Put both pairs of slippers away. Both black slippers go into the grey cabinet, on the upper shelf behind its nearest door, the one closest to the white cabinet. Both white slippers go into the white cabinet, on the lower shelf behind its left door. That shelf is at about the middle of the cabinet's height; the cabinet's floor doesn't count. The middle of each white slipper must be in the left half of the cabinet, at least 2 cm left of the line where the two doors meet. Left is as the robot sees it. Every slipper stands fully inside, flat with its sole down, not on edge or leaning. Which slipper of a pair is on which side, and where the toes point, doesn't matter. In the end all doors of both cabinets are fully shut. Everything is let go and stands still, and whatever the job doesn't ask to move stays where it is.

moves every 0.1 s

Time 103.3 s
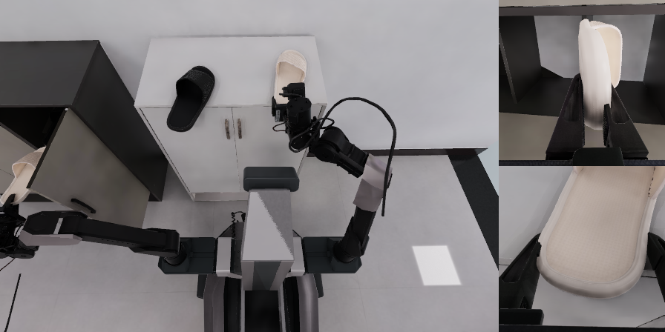C563 R533647385491523597600499510077 L304703323474514596499401514011

L502508522502500498490
L503509524502500499490
L503509524503500498490
L501509503500500499490
L499509482497500499490
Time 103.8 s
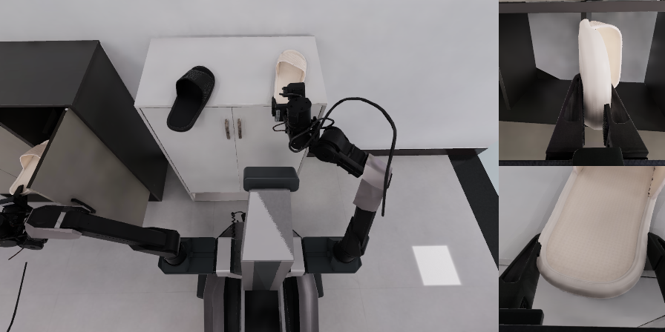C563 R533647385491523597600499510077 L305706333475511596499401511011

L500501465497497498490
L501491459498495499490
L503491474498496500490
L506484481500495499490
L511477483502494498490
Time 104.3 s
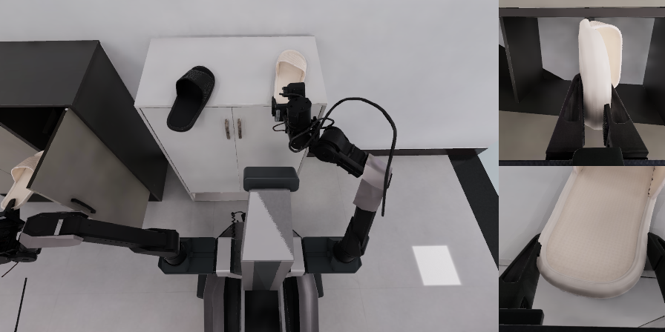C563 R533647385491523597600499510077 L305703319470515594497401515011

L511475483502495500490
L510472483502494500490
L510473487502494499490
L510473489502494500490
L507479491502494501490
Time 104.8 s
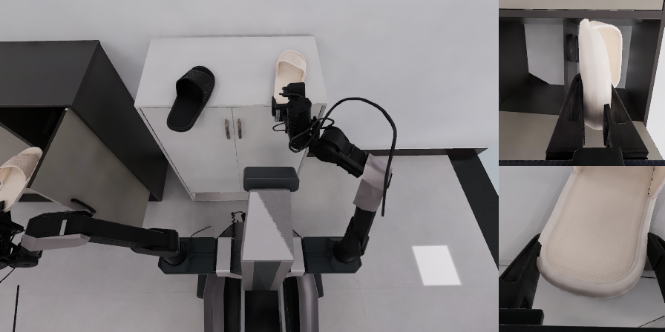C563 R533647385491523597600499510077 L311689312461511591496401511011

L506484492502495500490
L505488493502496499490
L504489494501497500490
L503491495
L502492496501498499490
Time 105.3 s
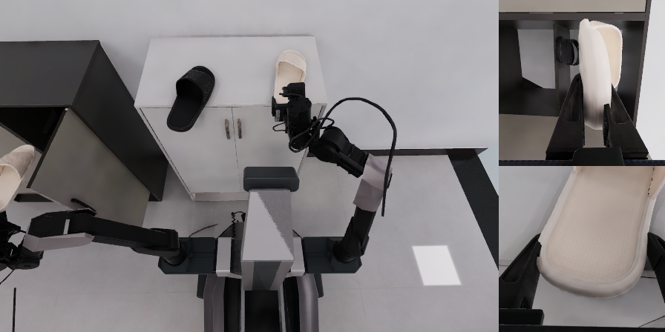C563 R533647385491523597600499510077 L313684310457509590497400509011

L502493496501497499490
L502493496
L502493496501497499490
L501496496
L501498497
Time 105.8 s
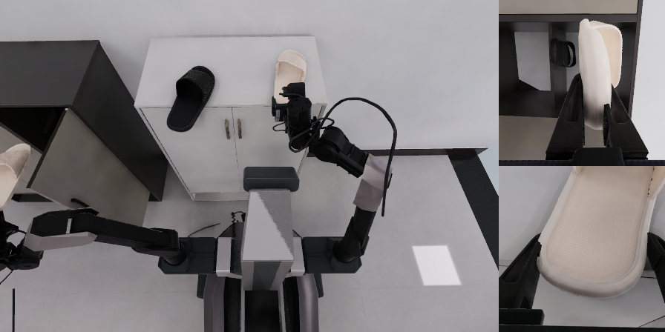C563 R533647385491523597600499510077 L314680309455508589497400508011

L500500498
L499501498
L499501498
L499501498
L499501498
L499501498
hold
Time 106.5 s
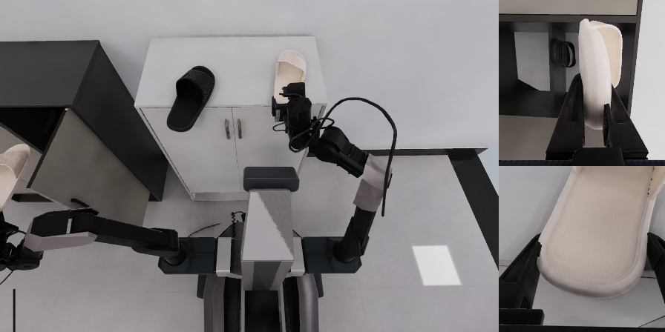C563 R533647385491523597600499510077 L314680308455509589496400507011

hold
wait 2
R513499496500501500490 L510489500501498500490
R527498492500503500490 L519477501501496501490
R527497493 L518477501500498502490
R528497494501503500490 L520477502500498502490
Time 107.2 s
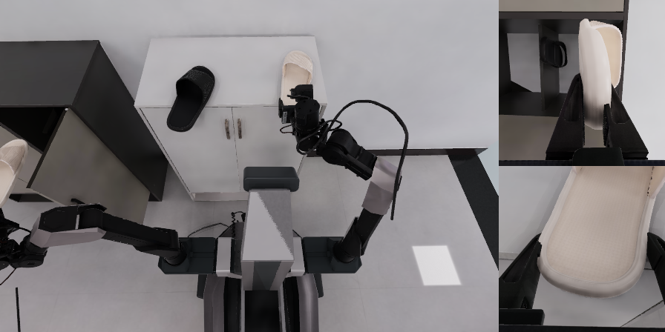C563 R538647384492523597600499509077 L319674309451507587496400506011

R526501493501503500490 L522478502500496500490
R530501492501503501490 L526473502500495500490
R523500494500503500490 L519478502500497502490
R514500497500502500518 L519480503500498502490
R505500499500501500518 L521479503501496501490
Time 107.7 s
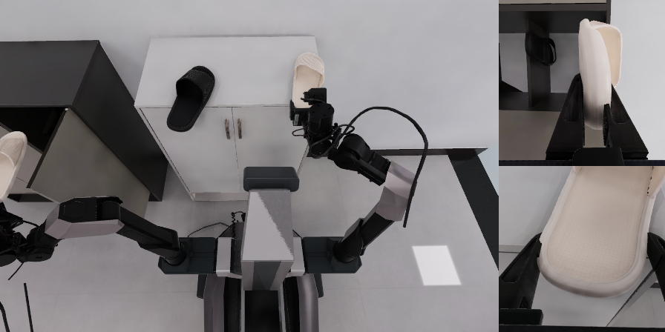C563 R546647381494523597600500506078 L328664309446506584497400506011

R502501500500501500515 L526474503501495500490
R502501500 L521478504500497502490
R502496493 L520481505500497502490
R501491485 L523481506501496501490
R500486480 L528477508501496501490
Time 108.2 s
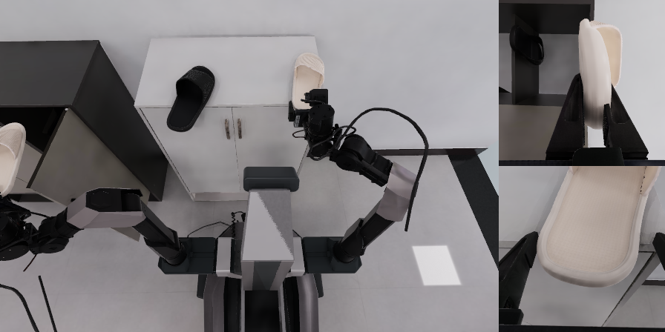C563 R547645378496523597600500504093 L339653311440505580496400503011

R499489485 L522480507
R498488489500496500500 L520483510500498501490
R497486489500493500500 L522483512501496500490
R497482487501492501500 L528480516501496501490
R499488491501495501500 L524482515499499503490
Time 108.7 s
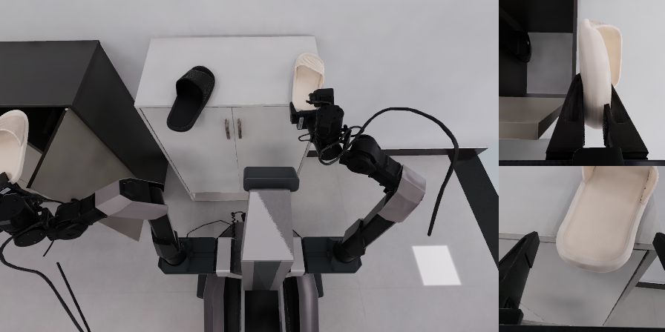C563 R546639373488522597599501512093 L350644316435503576497400501011

R498488495501493501500 L522486517500499502490
R495488498501489501500 L522486519501497501490
R496486500502488502500 L527485523501498501490
R501490501501493501500 L523486519
R501490501502494501513 L522488518499500502490
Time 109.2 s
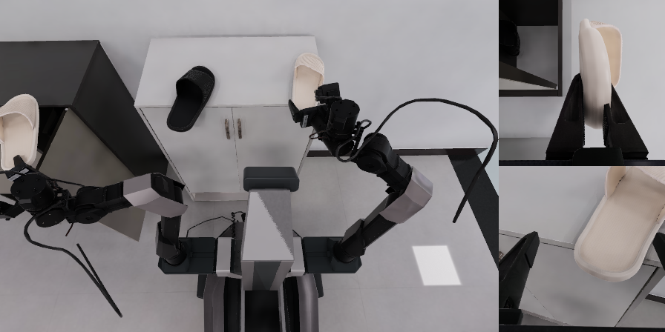C563 R543633372470520593595503530095 L360638324431501573499400500011

R497488500502490501513 L523489520500498501490
R496487500502489502508 L529487524501499501490
R501491501502494501500 L525487520
R499493501502493500500 L524489517500501502490
R496491500502490501500 L526490518
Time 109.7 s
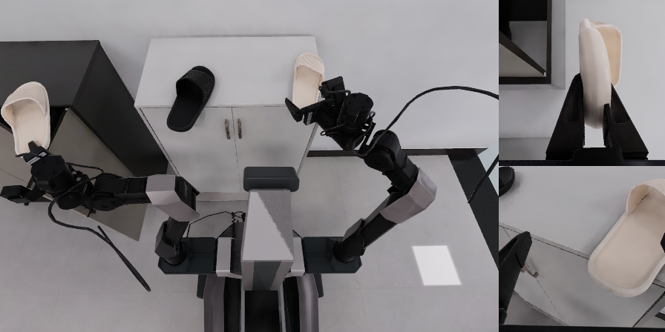C563 R540628371453515587588505547105 L370634332428501570498400499011

R497487501503489502500 L533488522500500500490
R500492502502494501500 L527487517
R500493502502494500500 L528488513500503502490
R495493500502490500500 L530490510
R495491501503489501500 L538488512499503501490
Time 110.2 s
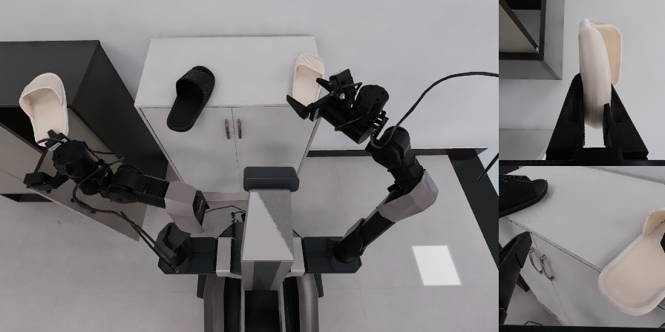C563 R538621369437509577578505563105 L382630338427502568497400499011

R498495503502494501500 L530487510499504502490
R498496503502494501500 L529488504500504502490
R495493500503491501500 L531490498500503501490
R496491501504490501500 L538488497500503501490
R498495502502494501500 L529487498500503502490
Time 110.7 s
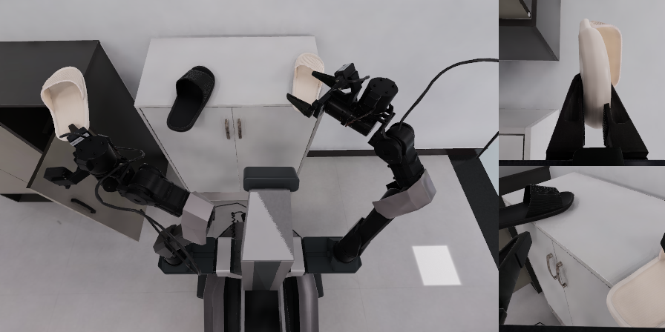C563 R536617368425502566566503575105 L397625339430502572497400500011

R498497504502494500500 L529490497500504502490
R495496501502491501500 L530493493
R496494502503490502500 L537492491500503501490
R497497503502494501500 L533491496500506502490
R498498504502495500500 L530493493500506502490
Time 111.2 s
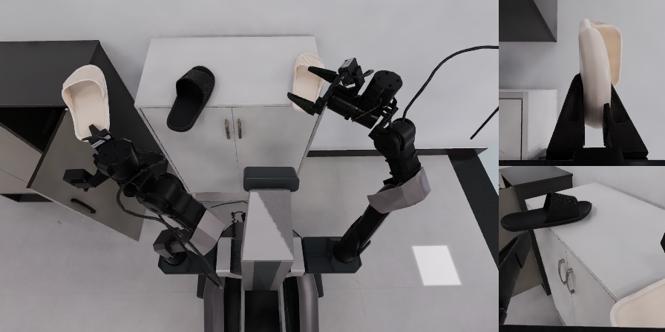C563 R534614367417497555555502584105 L410623336432502574498400500011

R497497501502493501500 L530496488500506501490
R497497502502493501500 L535496487500508501490
R498500504501497500500 L534496482501511502490
R500502505 L530498476501511502490
R499504504 L528500477500513501490
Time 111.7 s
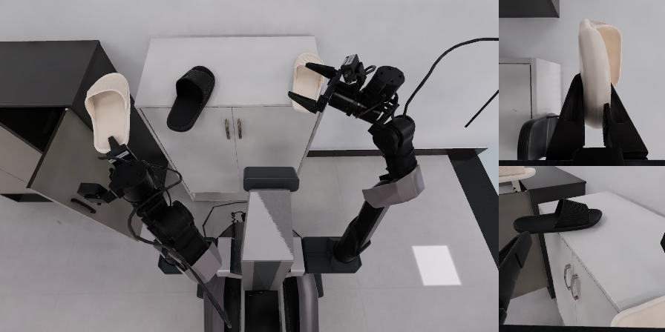C563 R533611366412494547547499588105 L424623329440503580498400502011

R500503502 L524500473501514501490
R500502502 L520501470501515501490
R500502502 L519502470501515500490
R500503502 L515502469501514501490
R500503502 L512504466501515501490
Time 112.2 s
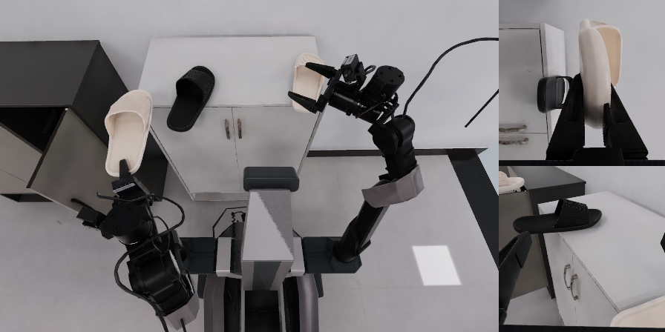C563 R533611367412494547547499588105 L434626313460503591498400503011

R500503502 L510504470501514500490
R500503502 L507503471502513500490
R500502502 L504503475502512501490
R500503502 L504503477502511501490
R500502501 L504502481502509501490
